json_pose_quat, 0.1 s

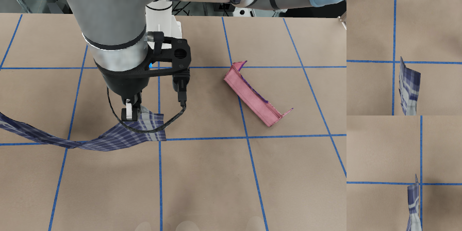R 655 -376 431, 0 0 -100, -100 2 0, 11. L 658 -58 430, -1 0 -100, 100 -2 0, 12. Camera 851 -5 809, -41 7 -91, 5 100 5
{"right": {"position": [0.655, -0.376, 0.431], "rotation": [0.001, 0.699, -0.715, 0.001], "gripper": 0.011}, "left": {"position": [0.658, -0.058, 0.430], "rotation": [0.000, -0.712, -0.702, 0.004], "gripper": 0.012}}

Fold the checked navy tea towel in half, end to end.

{"right": {"rotation": [0.001, 0.700, -0.714, 0.001], "gripper": 0.000}, "left": {"gripper": 0.000}}
